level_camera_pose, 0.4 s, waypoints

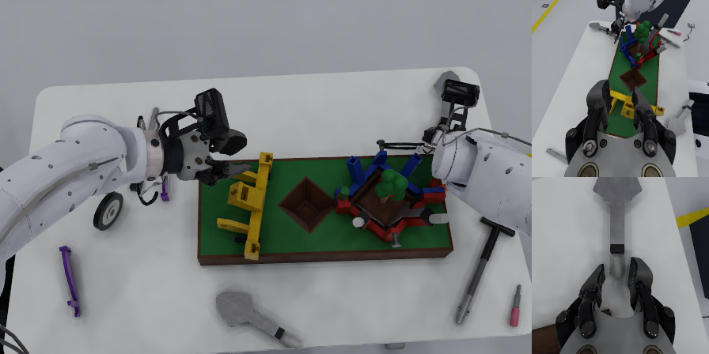R 374 999 527, 16 75 64, 97 0 -25, 37. L -39 788 375, 88 44 21, 23 0 -97, 34. Camera 1019, 0 92 39, 100 0 0
R594750382516575564597500475037 L490697344588544521523500403034

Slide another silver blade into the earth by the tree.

R594750382516575564597500476000 L490697344588544521523500403035
